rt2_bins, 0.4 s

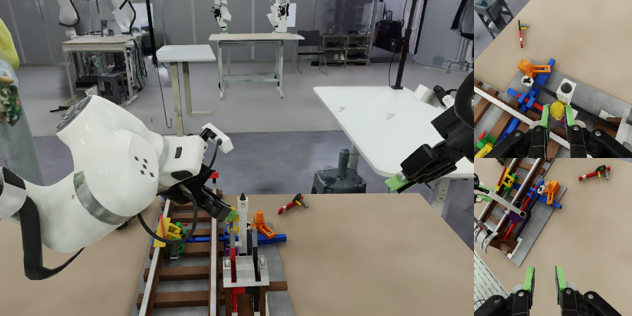R 442 -318 240, 21 65 -73, 57 -69 -45, 25. L 476 -5 161, 39 -58 -71, -84 -55 -1, 18. Camera -108 -34 557, 90 1 -43, 1 -100 -1

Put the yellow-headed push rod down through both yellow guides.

0 128 128 128 128 128 128 181 127 128 128 128 128 126 163
